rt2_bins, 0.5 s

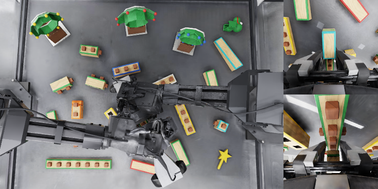R -50 -27 27, -45 -24 -86, 48 -88 0, 31. L -72 -39 79, 0 0 -100, -48 88 0, 31. Camera -7 -11 712, 9 -1 -100, 2 -100 1

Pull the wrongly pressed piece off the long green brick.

0 128 129 130 130 129 128 255 128 129 136 128 128 128 255
